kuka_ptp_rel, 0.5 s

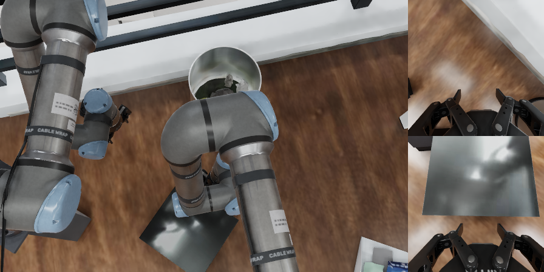R joints -49 -184 -102 5 101 -136, 333 -101 48, -26 3 -97, 8 100 1, 87. L joints -65 -180 -121 31 90 -61, 350 290 127, 0 -1 -100, 100 -9 0, 88. Camera 121 -185 1597, 24 13 -96, 49 -87 0

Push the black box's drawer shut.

R: PTP_REL {A1 -0.50, A2 2.99, A3 -2.29, A4 -0.80, A5 -0.09, A6 -0.50}
R: GRIP(87.2)
L: GRIP(87.5)
